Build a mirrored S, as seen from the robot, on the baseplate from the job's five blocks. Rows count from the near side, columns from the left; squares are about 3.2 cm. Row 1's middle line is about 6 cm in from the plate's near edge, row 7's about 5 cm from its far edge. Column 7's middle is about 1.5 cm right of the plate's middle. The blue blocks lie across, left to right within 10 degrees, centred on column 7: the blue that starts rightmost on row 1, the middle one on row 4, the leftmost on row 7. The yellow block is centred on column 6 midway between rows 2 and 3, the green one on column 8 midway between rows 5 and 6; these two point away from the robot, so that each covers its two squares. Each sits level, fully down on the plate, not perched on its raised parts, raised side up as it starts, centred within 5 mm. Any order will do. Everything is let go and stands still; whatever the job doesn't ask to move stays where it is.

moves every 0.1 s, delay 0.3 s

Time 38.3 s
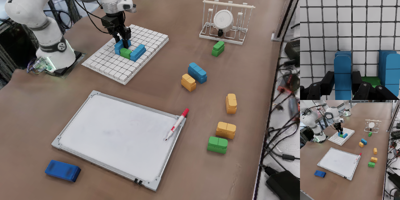C551 R444676481500600500582500443030e365521478

R500504499
R500504499
R501504498
R502504497
R502504497
R502504496
R502503497
R502500498
R502499498
R501498498
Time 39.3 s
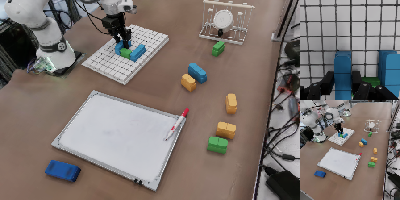C551 R445677480500600500582500443030e367521478

R501497498
R501497498
R501497498
R501497498
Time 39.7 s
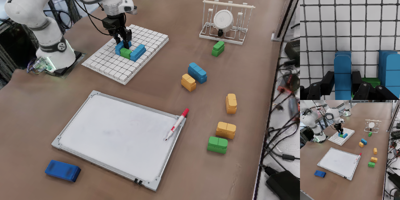C551 R445677480500600500582500443030e368521477

R501497498
R501497499
R500501500
R500504502
R500507502
R500509502
R500510502
R500510502
R500508502500501500518
R499506502500501500518
R499504502500501500518
R499503502500501500512
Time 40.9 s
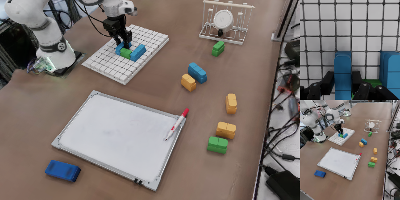C551 R445679480500600500583500444030e370521477

R499490502500501500505
R498478503
R498457502
R496439502
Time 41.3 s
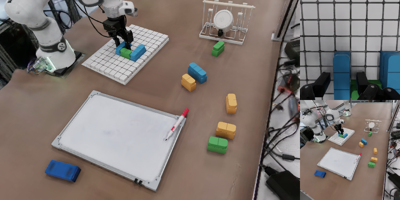C551 R445680480500600500583500444048e370521477

R511438492501508500500
R524445483501515499500
R541466470502532500500
R554484459502547502500
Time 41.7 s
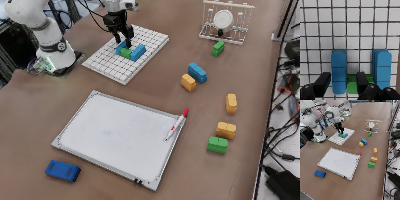C551 R448668477500600499582499442048e363521478

R564500452502557503500
R570510450503561505500
R574516452503563505500
R577517454504563505500
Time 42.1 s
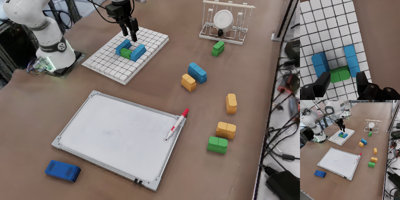C551 R463657464505600499554496416048e363521476

R579516455504564505500
R580515455504564504500
R580514455503564504500
R580514456503564504500
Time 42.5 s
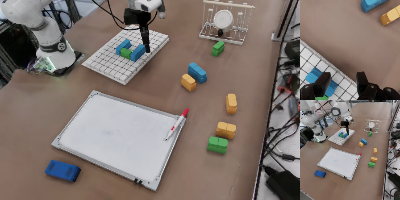C551 R484659446504600499493499400048e384525467

R576517458503556504500
R574520461502548504500
R556526474502531504500
R540531486502517503500
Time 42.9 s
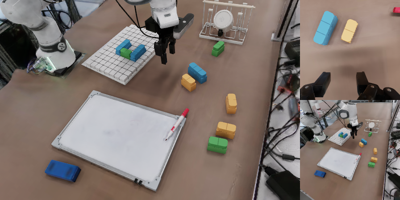C551 R506661427504600499435501424048e403534458

R524529499503508503500
R514523507503503503500
R509515511503502502500
R507509514503501502500
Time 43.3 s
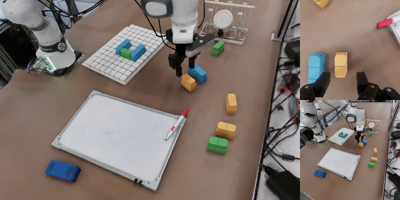C551 R518670414502600498419500441048e415545452

R505504516503501502500
R505501517503501502500
R504500518503501502500
R502500518503501502500
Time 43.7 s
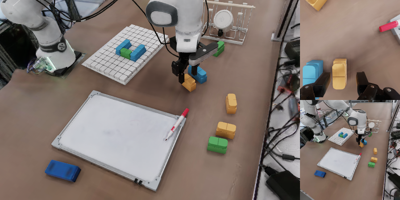C551 R520674412501600498419500442048e419549450

R501500519503501502500
R501500519503501502500
R502504518503501501500
R503507514
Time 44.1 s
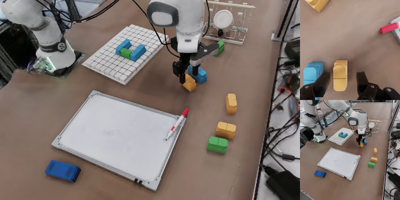C551 R520674412501600498419500442048e419549450

R502507509
R502505505
R502502504
R503500504
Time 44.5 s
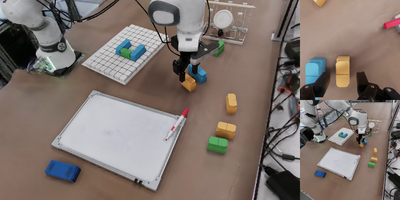C551 R520675415500600499419499442048e420550451

R502500504
R502500504
R501500504
R501500503
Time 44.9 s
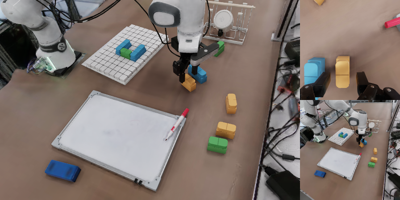C551 R520675415500600499419500442048e420550450

R501500502
hold
hold
hold
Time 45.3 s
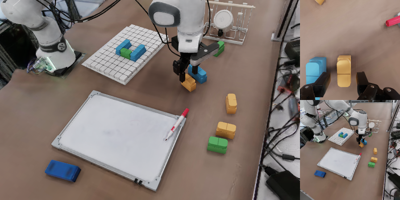C551 R521675416500600500418500443048e420550451

hold
R501507500
R503514499
R503520499
R504523499
R504520498
R503516498
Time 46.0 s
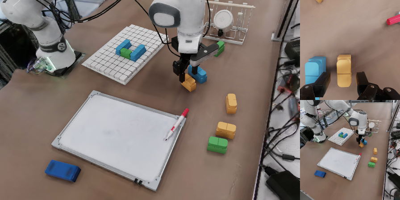C551 R520678416499600501418500443048e421551450

R503509498
R503504497
R503501497499499499460
R503501497499499499460
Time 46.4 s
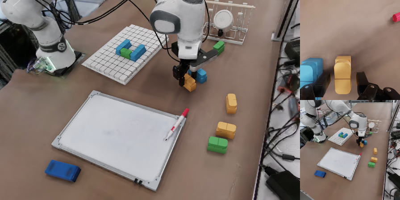C551 R520683417499600501418500443048e423553450

R503501497499499499460
R503501497499499499462
R503501498499499499470
R502502498499499500470
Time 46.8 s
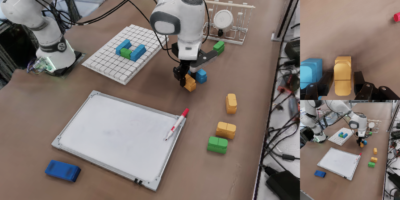C551 R520683417499600501418500443031e423554450

R501502498499499500470
R500502498
R500502498
R500502499
